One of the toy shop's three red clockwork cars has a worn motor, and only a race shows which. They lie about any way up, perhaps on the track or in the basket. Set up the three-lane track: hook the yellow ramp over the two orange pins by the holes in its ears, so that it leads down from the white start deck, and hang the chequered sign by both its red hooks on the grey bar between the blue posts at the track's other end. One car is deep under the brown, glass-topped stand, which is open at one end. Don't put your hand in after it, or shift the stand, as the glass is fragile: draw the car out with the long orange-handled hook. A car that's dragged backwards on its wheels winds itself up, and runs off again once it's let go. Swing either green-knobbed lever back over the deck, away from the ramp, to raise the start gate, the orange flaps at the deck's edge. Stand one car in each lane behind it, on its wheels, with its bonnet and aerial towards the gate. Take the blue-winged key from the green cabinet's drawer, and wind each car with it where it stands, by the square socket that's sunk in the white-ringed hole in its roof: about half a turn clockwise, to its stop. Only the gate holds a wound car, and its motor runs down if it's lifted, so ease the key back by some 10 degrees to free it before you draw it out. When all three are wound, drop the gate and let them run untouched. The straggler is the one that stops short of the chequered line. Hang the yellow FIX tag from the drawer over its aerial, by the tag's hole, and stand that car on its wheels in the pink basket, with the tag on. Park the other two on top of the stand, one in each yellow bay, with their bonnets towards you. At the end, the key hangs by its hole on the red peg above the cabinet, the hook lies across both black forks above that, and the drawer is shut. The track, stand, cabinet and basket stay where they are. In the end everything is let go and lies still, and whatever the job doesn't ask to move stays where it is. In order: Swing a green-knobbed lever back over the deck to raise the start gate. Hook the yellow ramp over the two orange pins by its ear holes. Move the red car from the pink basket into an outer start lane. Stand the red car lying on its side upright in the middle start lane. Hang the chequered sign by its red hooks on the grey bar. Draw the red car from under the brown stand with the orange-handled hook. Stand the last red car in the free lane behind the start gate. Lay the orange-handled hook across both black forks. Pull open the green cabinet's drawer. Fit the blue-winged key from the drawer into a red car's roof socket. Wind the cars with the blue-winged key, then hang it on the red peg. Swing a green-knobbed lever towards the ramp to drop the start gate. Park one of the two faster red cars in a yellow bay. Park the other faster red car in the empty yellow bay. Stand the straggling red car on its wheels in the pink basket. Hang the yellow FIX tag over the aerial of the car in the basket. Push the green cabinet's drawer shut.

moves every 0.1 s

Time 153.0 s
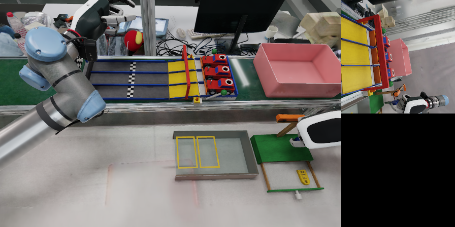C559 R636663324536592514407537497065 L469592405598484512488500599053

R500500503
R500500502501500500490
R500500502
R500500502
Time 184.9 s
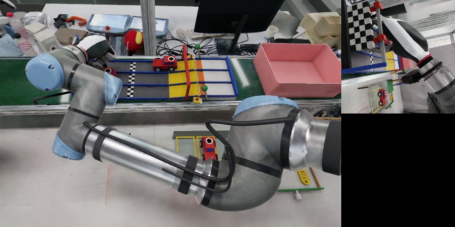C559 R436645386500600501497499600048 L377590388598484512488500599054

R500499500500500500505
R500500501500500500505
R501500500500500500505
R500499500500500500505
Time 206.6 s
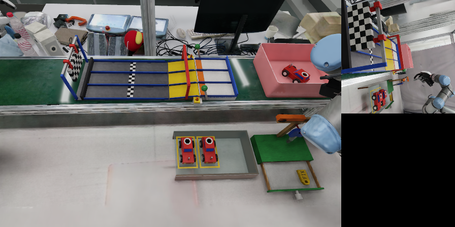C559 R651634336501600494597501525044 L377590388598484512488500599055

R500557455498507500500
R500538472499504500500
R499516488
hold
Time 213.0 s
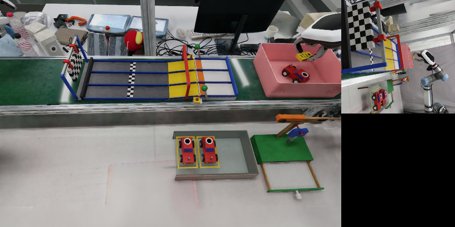C559 R636623397507600503460500592033 L377590388598484512488500599055

R497528532502483496490
R498541514501493499490
R499548506500497499490
R499532500
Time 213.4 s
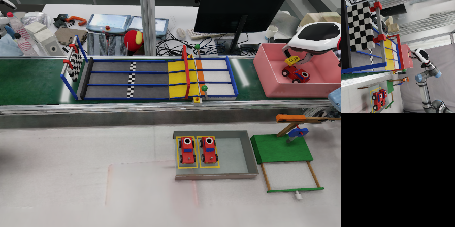C559 R636637403509599505451500587033 L377590388598484512488500599055

R500514500
hold
hold
R500502500501500499490
R500505500502500498490
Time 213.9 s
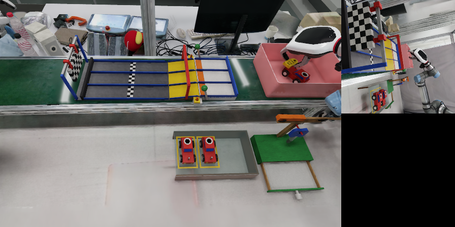C559 R636639403510599505451500587033 L377590388598484512488500599055

R500507500
R500507500
R500508500
R500510500
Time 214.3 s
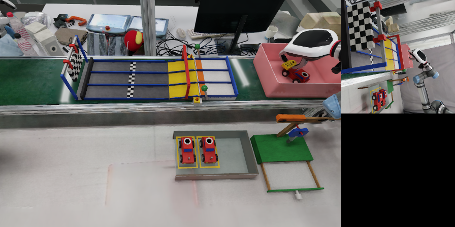C559 R636642403511599507451500587033 L377590388598484512488500599055

R500511500
R500512500
R501508500
R501504499
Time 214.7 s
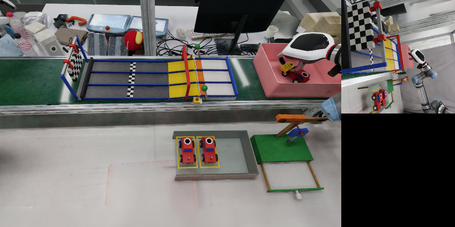C559 R636645403511599507451500587033 L377590388598484512488500599055

hold
hold
hold
hold
R499499500500500500522
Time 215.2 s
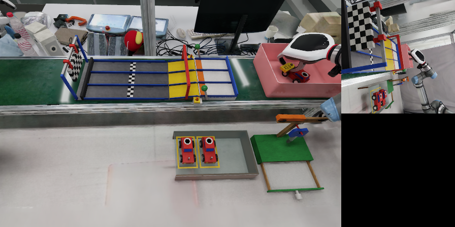C559 R636645403511599506451500587033 L377590388598484512488500599055

R499500500500500500522
R500500500500500500518
R500500500500500500506
R500500500500500500505
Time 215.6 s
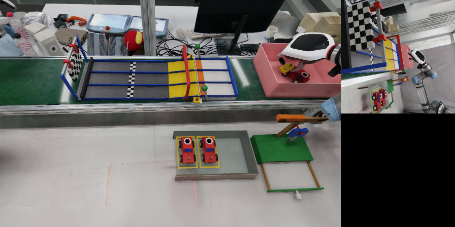C559 R636645403511599507451500587036 L377590388598484512488500599055

R500500500500500500505
R500500500500500500505
R500500500500500500505
R500500500500500500505
R500500500500500500505
R500491500500500500505
R500482500500500500505
R501471501500500500505
R500466501500500499505
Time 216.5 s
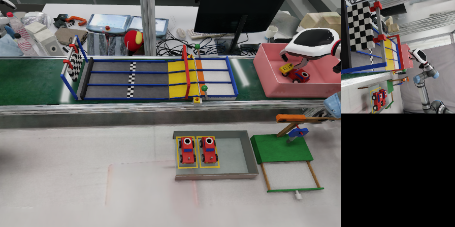C559 R636639403511599506451500587036 L377590388598484512488500599055

R498450495501504500505
R496438488501508500505
R494452462502521501505
R493476440503532502505
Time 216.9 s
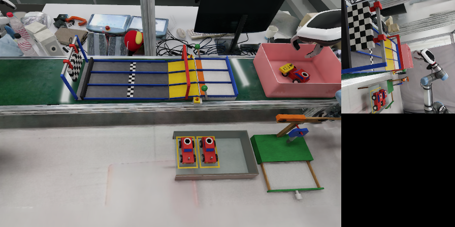C559 R634621394512599506467499594036 L377590388598484512488500599055

R492494424503538504495
R494495425502536505495
R493499425500534507493
R492502425500533509494
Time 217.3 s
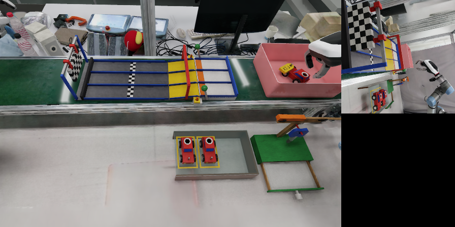C559 R632620366507600503513496599034 L377590388598484512488500599055

R490513427500533510494
R490521429500532510500
R491532433499529509495
R493538436499527508500
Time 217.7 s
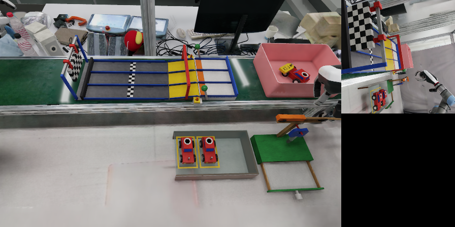C559 R628628340496600502551501586021 L377590388598484512488500599055

R496543438499525505495
R499544439499524503500
R503544439500522502500
R505544439501521502500
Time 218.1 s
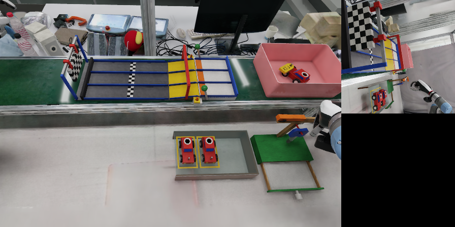C559 R629644318492600503574504567014 L377590388598484512488500599055

R506545439503521503490
R508545439505521504490
R509546440508521506500
R509546440510521508500
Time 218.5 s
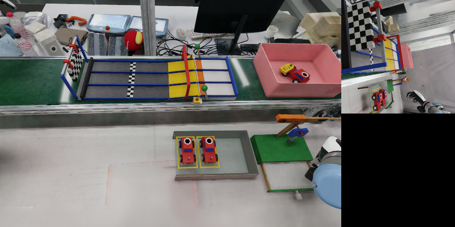C559 R632661295488598513589505545000 L377590388598484512488500599055

R509547440512523512500
R510546440513525515500
R513551446512526515500
R514556452510525514500
